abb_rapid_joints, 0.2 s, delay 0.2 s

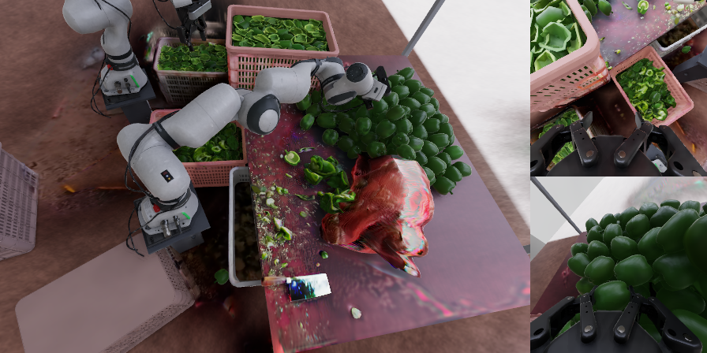R joints 15 74 -25 -40 46 153 1, 961 -304 524, 69 13 -71, -17 -93 -33, 66. L joints 110 52 -136 -161 36 128 -1, 322 190 621, 14 -21 -97, -82 -57 0, 89. Camera 68 -814 1302, 29 38 -88, 88 -46 9
T_ROB_R: MoveAbsJ [15.2,73.7,-25.3,-40.5,46.0,152.9,0.5], vmax, fine, tool0;
T_ROB_R: g_MoveTo 66.1;
T_ROB_L: MoveAbsJ [110.1,51.9,-136.4,-160.8,36.4,127.8,-1.2], vmax, fine, tool0;
T_ROB_L: g_MoveTo 88.9;

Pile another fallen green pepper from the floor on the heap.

T_ROB_R: MoveAbsJ [15.3,73.6,-25.3,-40.6,46.1,152.9,0.5], vmax, fine, tool0;
T_ROB_R: g_MoveTo 76.6;
T_ROB_L: g_MoveTo 88.8;
